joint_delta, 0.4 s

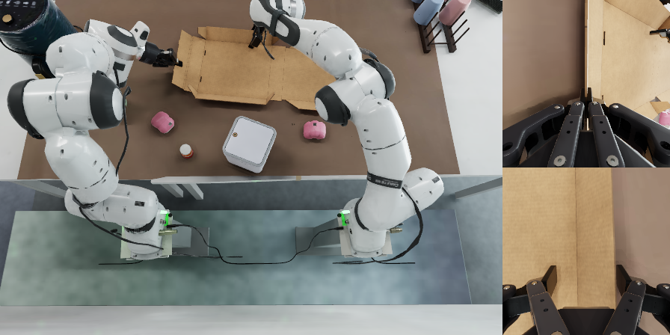R joints 28 55 -5 -59 27 121 -69, 707 5 16, -1 36 -93, 99 -13 -6, 70. L joints -11 14 10 -125 -63 127 47, 573 290 49, 14 -67 -73, -7 -74 66, 4. Camera -156 16 1131, 27 0 -96, -1 -100 0

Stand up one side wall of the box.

R506443508415509528479501 L500514499511498498505496
